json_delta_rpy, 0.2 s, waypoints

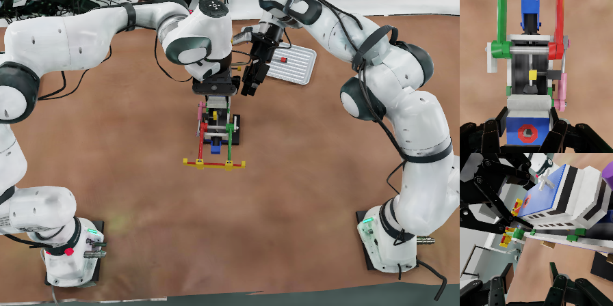R 398 -70 268, -82 38 -43, 55 30 -78, 56. L 372 30 284, -3 1 -100, 5 100 1, 61. Camera -271 20 1221, 43 -2 -90, -4 -100 0

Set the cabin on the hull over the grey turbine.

{"right": {"position": {"x": -0.1, "y": 0.0, "z": 0.2}, "grip": 0.65}, "left": {"position": {"x": 1.7, "y": -3.4, "z": -0.8}, "rotation": {"roll": -0.7, "pitch": 0.8, "yaw": -1.5}, "grip": 0.25}}
